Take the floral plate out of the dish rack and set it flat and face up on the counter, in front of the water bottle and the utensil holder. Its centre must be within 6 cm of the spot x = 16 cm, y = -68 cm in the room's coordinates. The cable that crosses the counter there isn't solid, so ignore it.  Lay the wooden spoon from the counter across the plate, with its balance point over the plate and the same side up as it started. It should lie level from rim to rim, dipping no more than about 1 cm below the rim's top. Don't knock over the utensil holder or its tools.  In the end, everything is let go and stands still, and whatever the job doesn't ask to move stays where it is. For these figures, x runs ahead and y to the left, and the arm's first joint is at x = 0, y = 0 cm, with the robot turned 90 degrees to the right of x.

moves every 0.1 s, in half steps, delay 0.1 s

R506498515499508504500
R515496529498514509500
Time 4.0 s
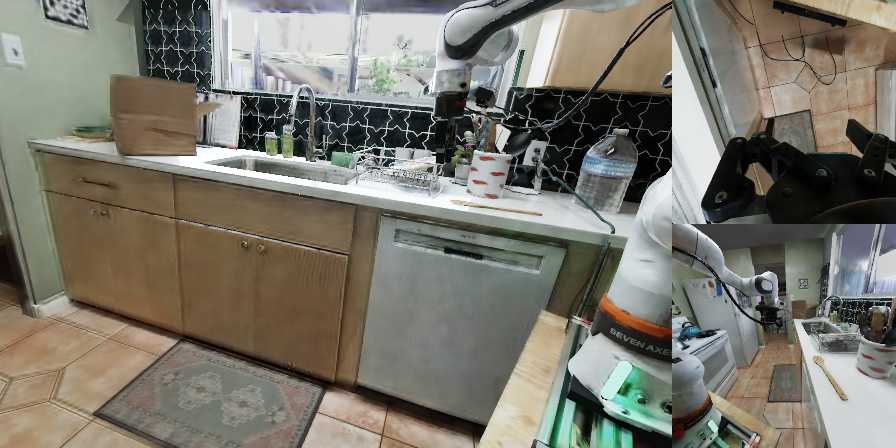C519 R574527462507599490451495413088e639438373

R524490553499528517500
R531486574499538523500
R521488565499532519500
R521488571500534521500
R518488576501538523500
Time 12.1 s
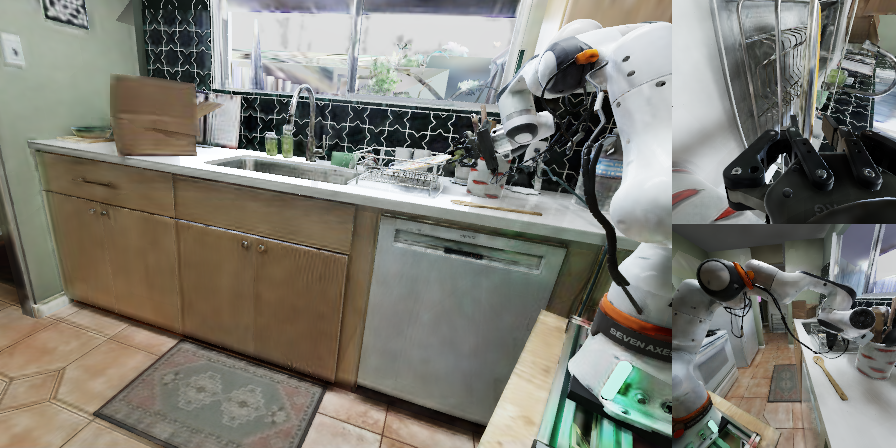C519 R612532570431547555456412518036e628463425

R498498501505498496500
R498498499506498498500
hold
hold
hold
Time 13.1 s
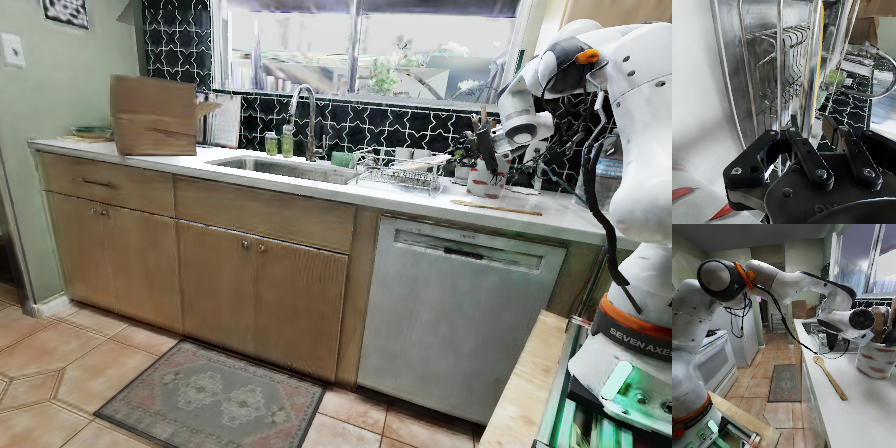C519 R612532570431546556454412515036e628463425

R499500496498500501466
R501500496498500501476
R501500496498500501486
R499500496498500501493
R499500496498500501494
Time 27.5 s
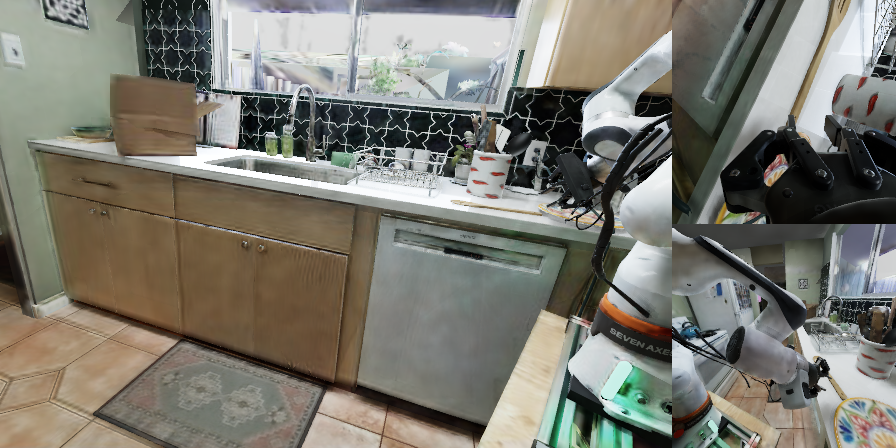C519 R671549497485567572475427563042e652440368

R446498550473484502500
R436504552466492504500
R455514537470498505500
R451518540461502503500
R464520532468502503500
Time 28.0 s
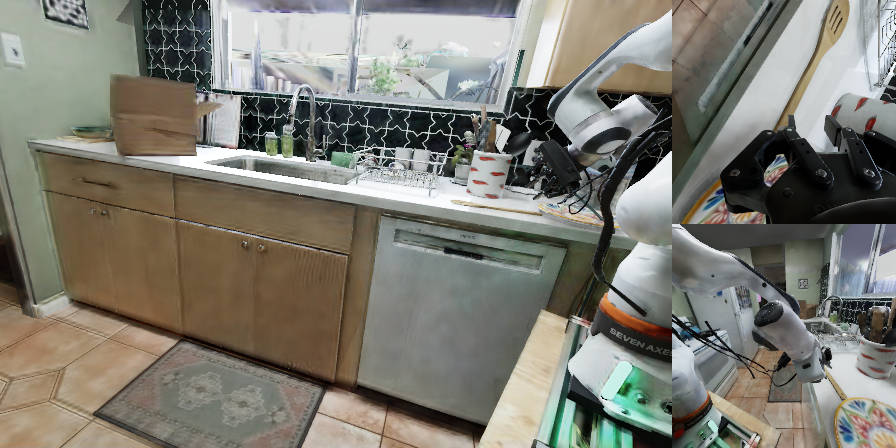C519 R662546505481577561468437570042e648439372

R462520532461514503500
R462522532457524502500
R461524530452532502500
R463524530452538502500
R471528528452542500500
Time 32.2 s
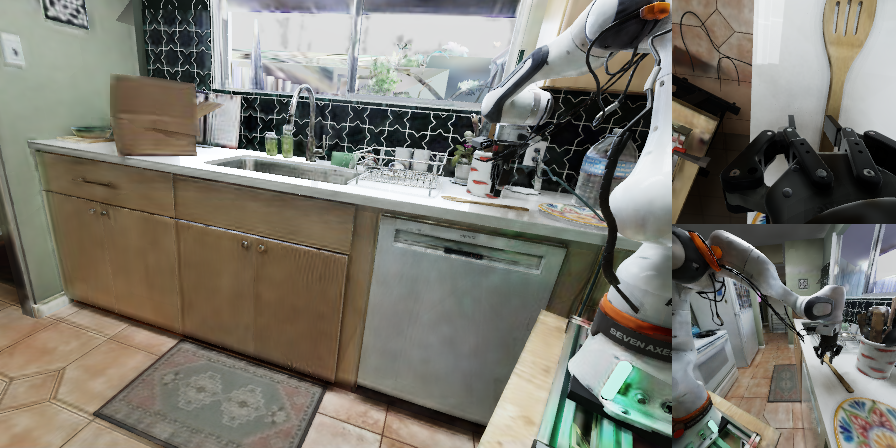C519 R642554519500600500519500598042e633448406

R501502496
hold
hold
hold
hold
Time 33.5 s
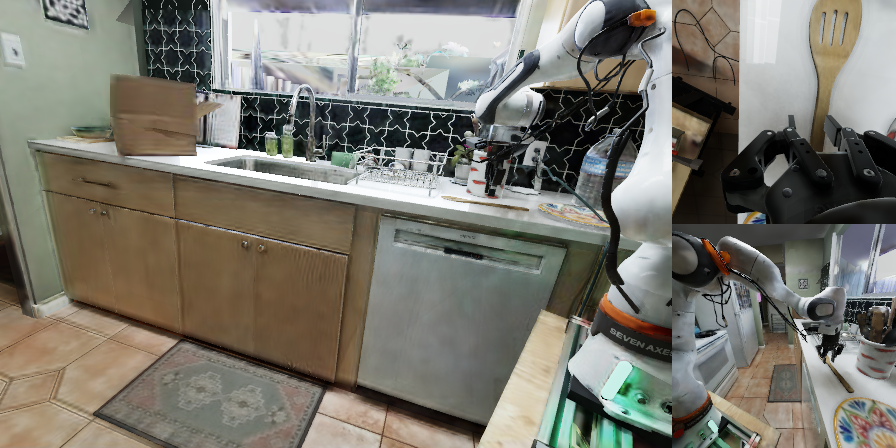C519 R639556525502600500518499598042e631451411

R484562544
R488544537501504504500
R489530533504504505500
R488522529504504505500
R489520526504504505500
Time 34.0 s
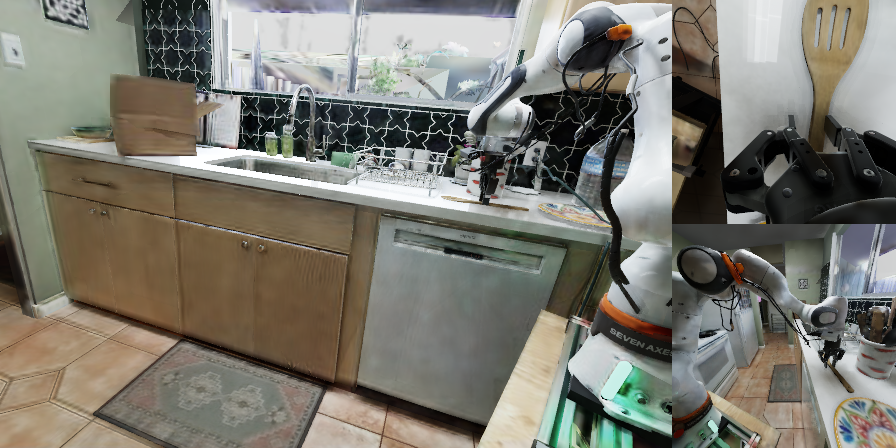C519 R639563528503600498518501598042e630456417

R489522526504504505500
R489524526504504505500
R488526524504504505500
R490528524502504506500
R490528524502502506460
R490528524502502506460
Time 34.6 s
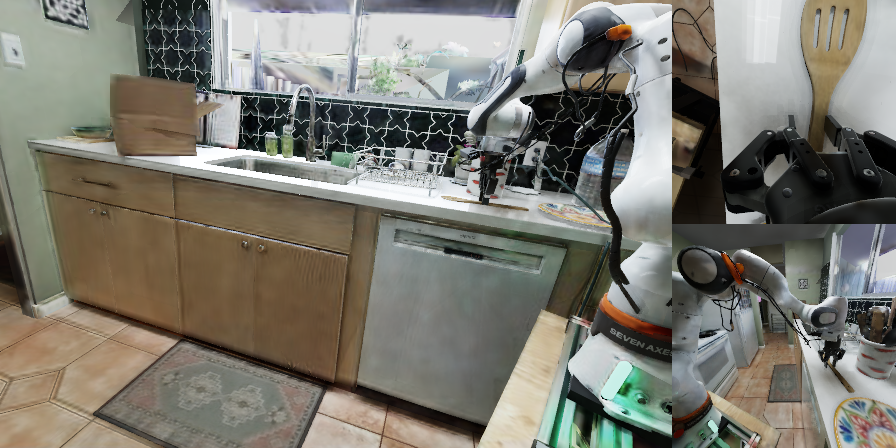C519 R638564529502600499519501598041e629456417

R490530522502502506461
R491530519501502504471
R491532517499502504481
R493532512499502504490
R493532512
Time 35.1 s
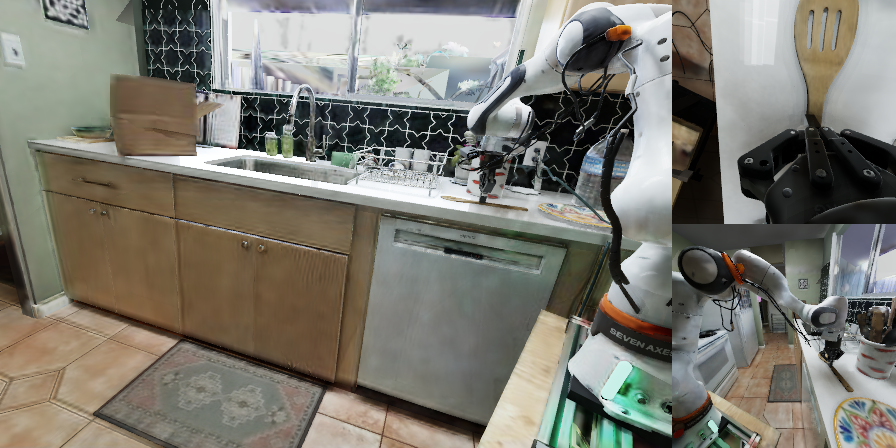C519 R638563530502600500519499598000e629456417

R493530512
R493530512
R493530512
R493530512
R493530512
R493530512
R493516512
R493500512
R495470512
R495440512
R532422501
R567412486
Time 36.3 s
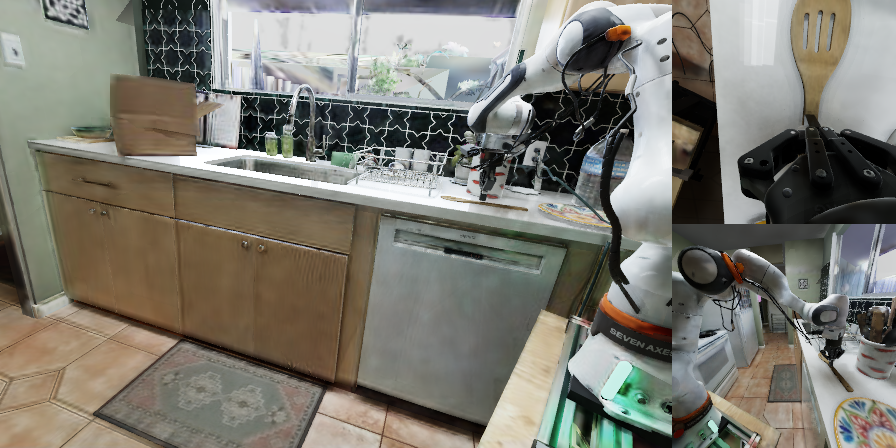C519 R638560531501600500520499598000e630455417

R589434476
R597458469
R593482468
R567496472
R562500471
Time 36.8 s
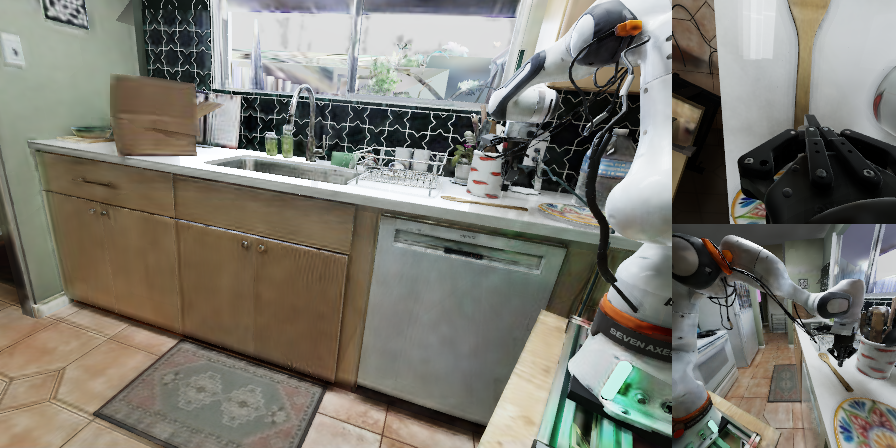C519 R656551528502600501521499598000e634453414

R564498470
R574496469
R561494473
R563492475502498506500
R565492474502498506500
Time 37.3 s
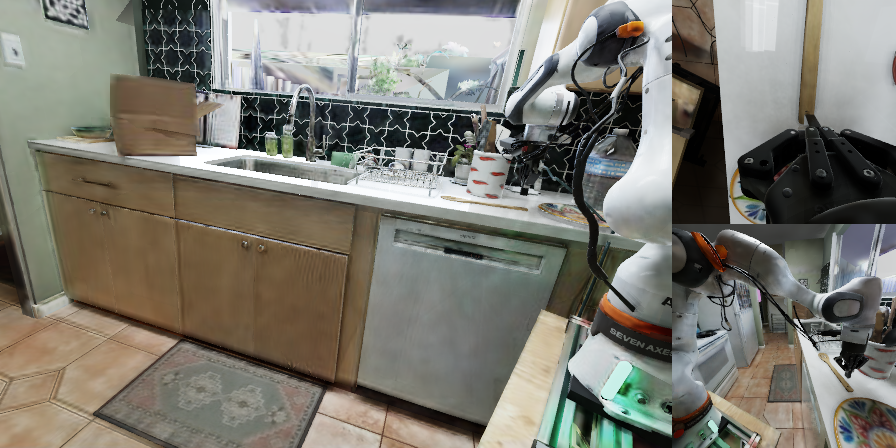C519 R671552523502600499521501598000e637452413

R574494474502498506500
R560494478502498506500
R563494479504498505500
R566496478504498505500
R575496478504498505500
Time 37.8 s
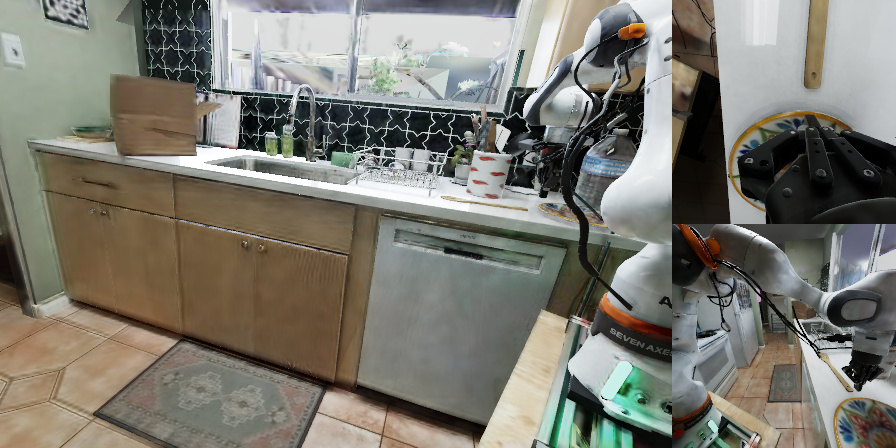C519 R685552519502600498521501598000e640452413

R562498484504498505500
R566498484
R571500485
R579502485
R568504490
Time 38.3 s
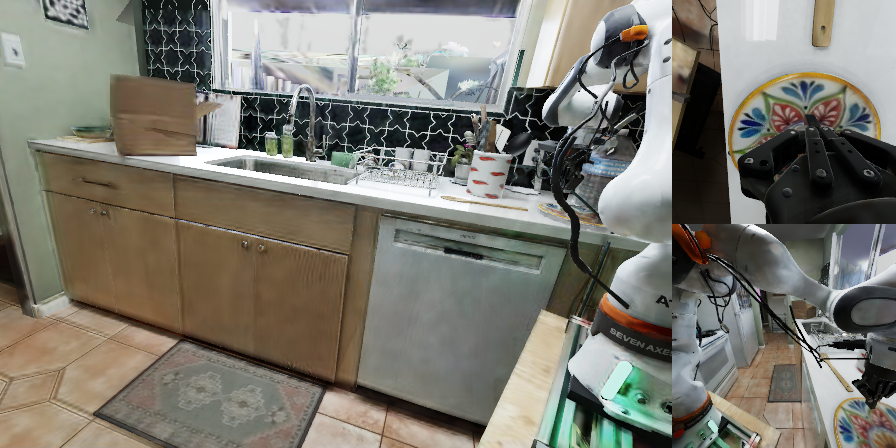C519 R699551514501600499521501598000e644452412

R559518495
R547526503
R542532508
R539532511
R536528514
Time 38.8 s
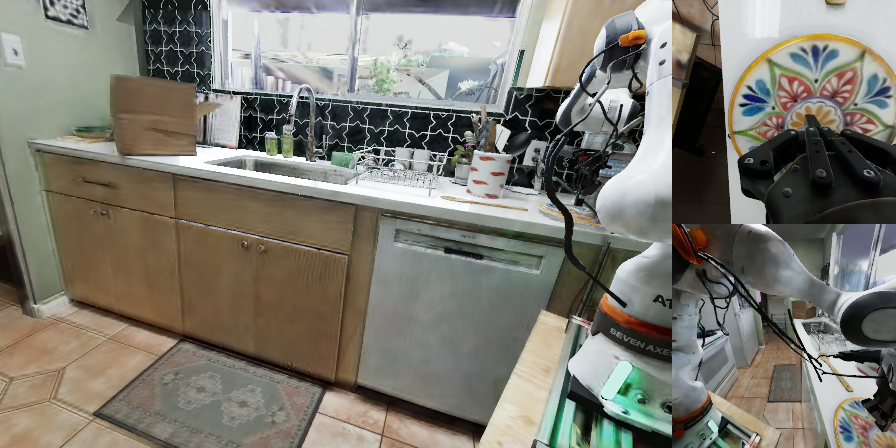C519 R709555509500600498521501598000e647453413

R532522516
R526514517
R520514519
R514514519
R510518520
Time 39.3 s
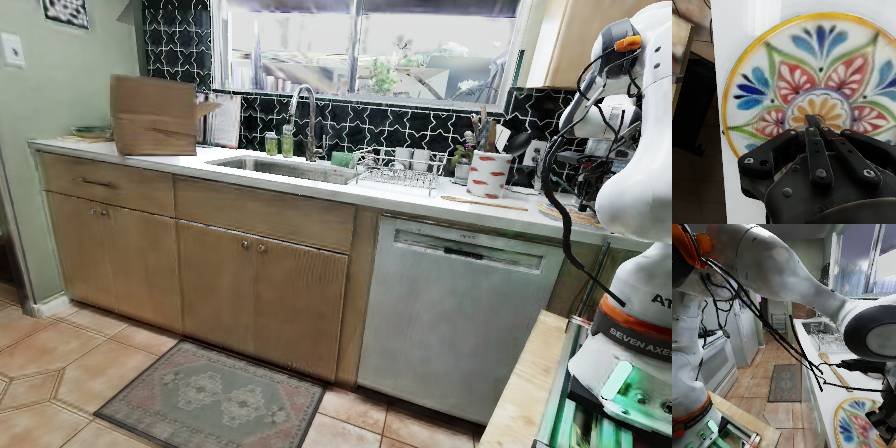C519 R712559509500600498521502598000e648455415

R510520520
R510516518e514510511
R510510518e512508507
R507504517
R508500514
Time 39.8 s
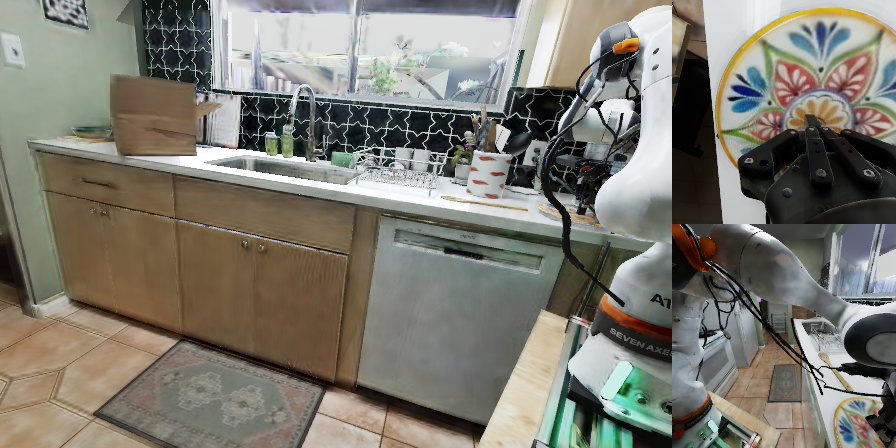C519 R713561509500600498521502598000e648456416

R508500514
R506500515
R506500513
R505500509
R504500505
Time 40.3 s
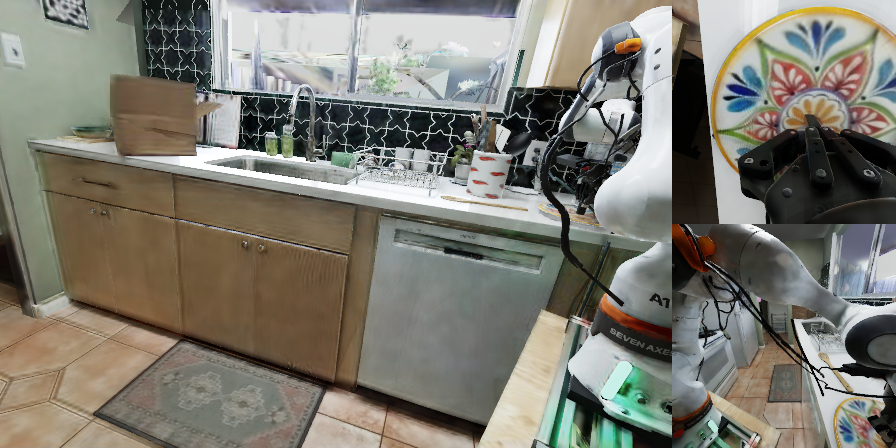C519 R713561510500600500520500598000e649456416

R503502503
hold
hold
hold
hold
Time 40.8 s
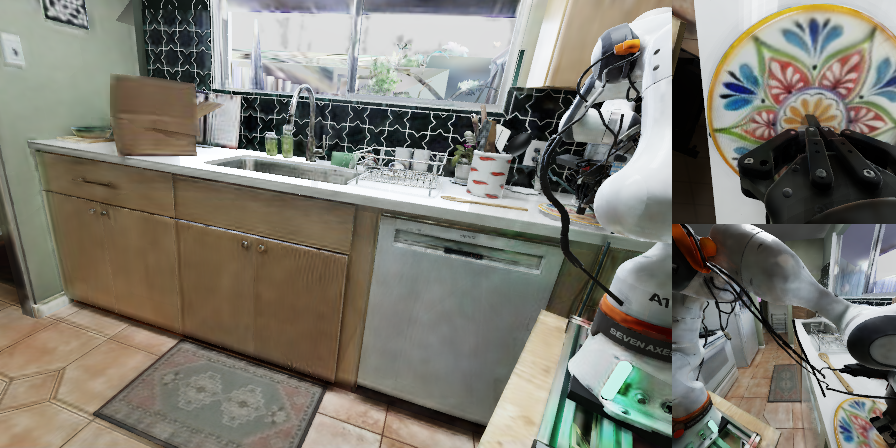C519 R714561511500600500520500598000e649456417

hold
hold
R488482502500500500540
R476466505500500500540
R451454510498502501540
R426446512498502501540
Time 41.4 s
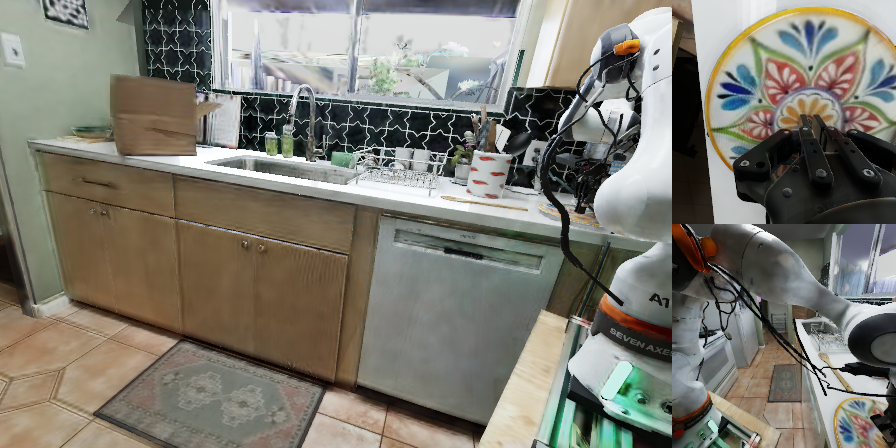C519 R713560513500600501519499598017e649456417

R428452503496504501532
R418464499496504499523
R413476497494506500514
R403486498494506500505
R418492491494506500500
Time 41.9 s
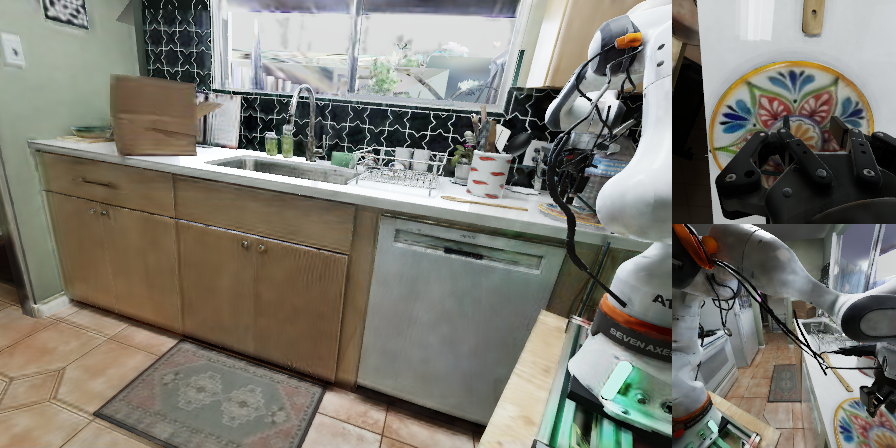C519 R700554519500600502518498598054e645454415

R416494490494506500500
R413494488494506502500
R405494491496508501500
R421492486496508499500
R419492487496506499500
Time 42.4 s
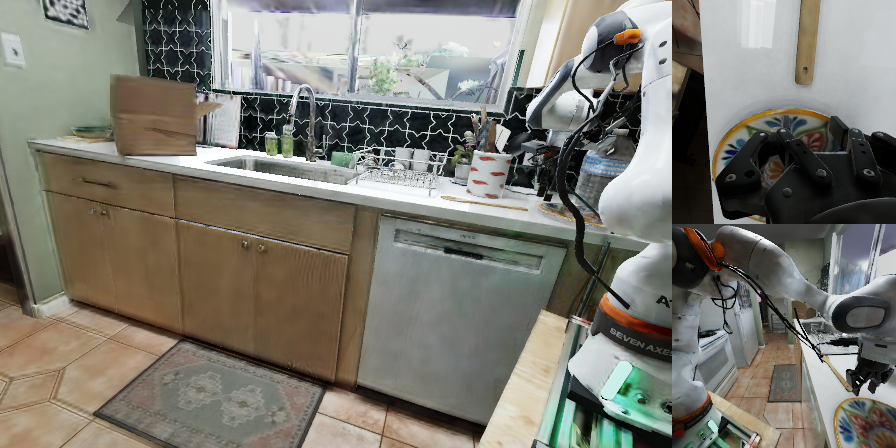C519 R685554523500600502518498598054e641454415

R416492490496506499500
R408494492496506499500
R424494489496506499500
R422494490495506497500
R421492492495506497500
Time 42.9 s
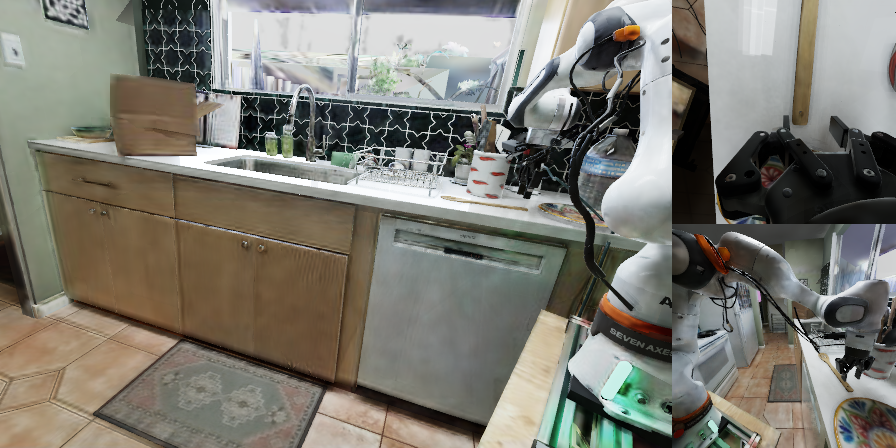C519 R670555526499600501518499598054e638454415

R412492497497506497500
R427490495497506497500
R426490497497506497500
R425490501497508497500
R418490506497508497500
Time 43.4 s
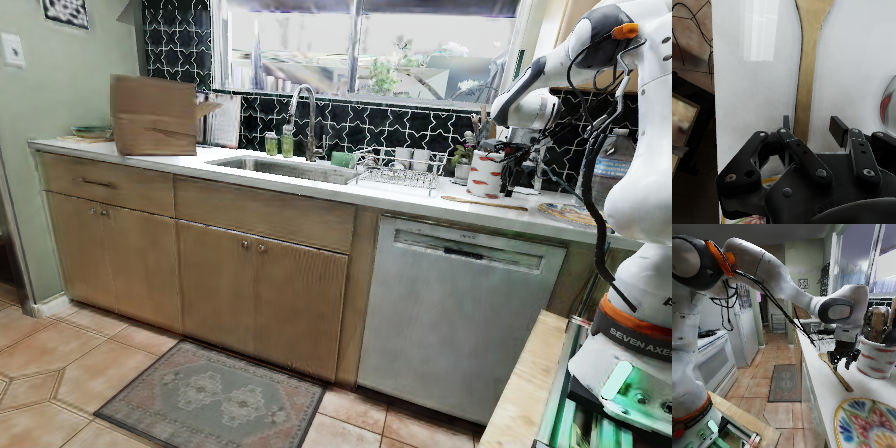C519 R655555529499600501517499598054e634454415

R432492504497506497500
R440512503497506497500
R452528502494506495500
R461538503494506495500
R464540506496506495500
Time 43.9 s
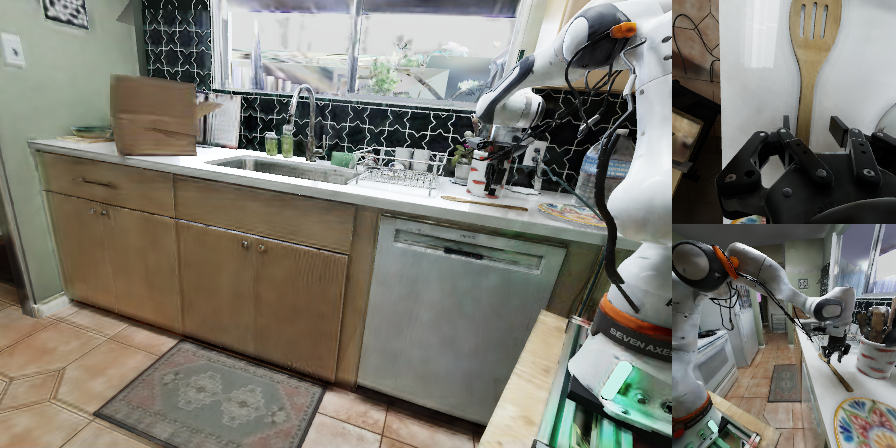C519 R642556530498600501517500598054e631454416

R471532509499508496500
R481528506499508496500
R490524503499508496500
R496522501499506498500
R496520501501506498500
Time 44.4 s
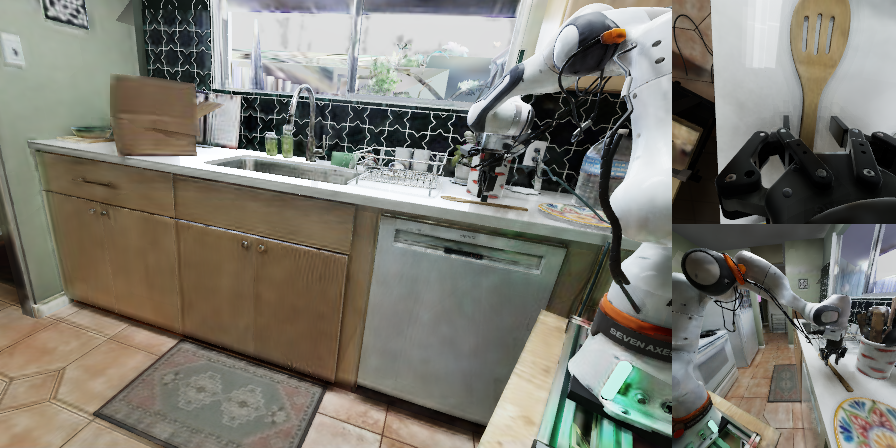C519 R638562531499600499518501598054e629457418

R496514501501506498500
R496514499499506498500
R494516495500506500500
R494516495500506500500
R494514495500506500500
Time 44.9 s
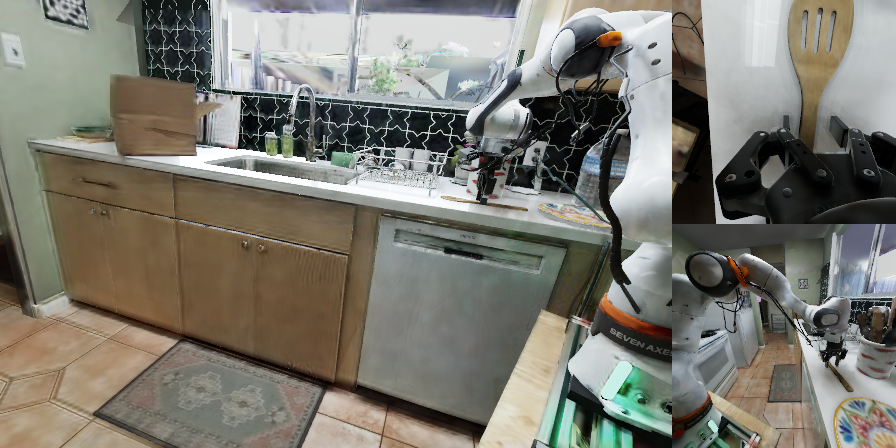C519 R638565532500600500518500598054e629458420

R494510495500506500500
R492506494500506500500
R492504494500506500500
R492502494500506500500
R494502493500506500500
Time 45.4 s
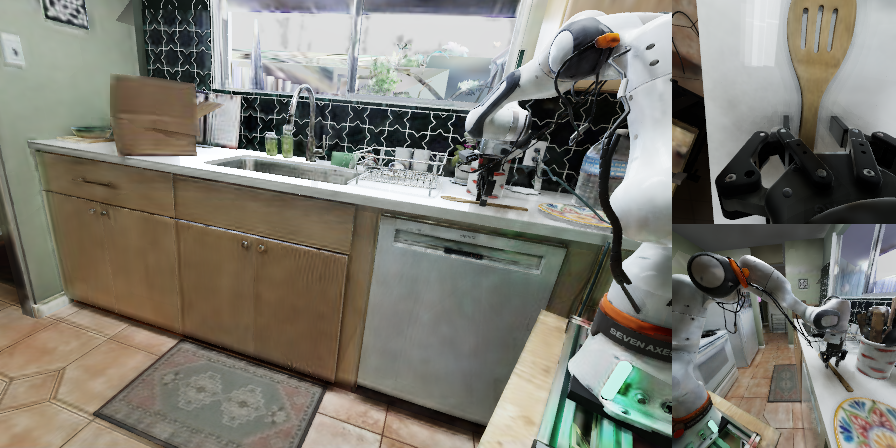C519 R638566532500600500518500598054e628458420

R494502493500506500500
R494502495
R496502495
R498500494
R501500496
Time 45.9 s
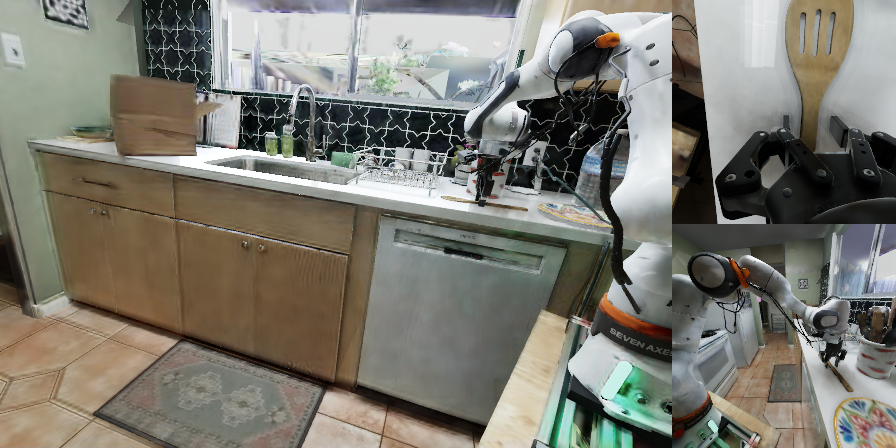C519 R637566532500600500520500598054e628458420

R501500496
R501500496
R501500496500500500460
R501500496500500500460
R500500494498500501460
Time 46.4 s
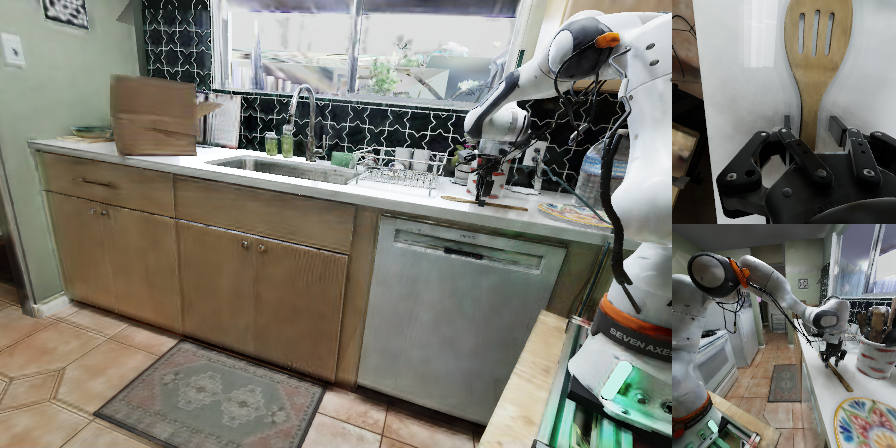C519 R637566532501600500520500598047e628458420

R501504496498500501460
R501506498498500501469
R501506498498500501478
R502506499500500500481
R502506499500500500481
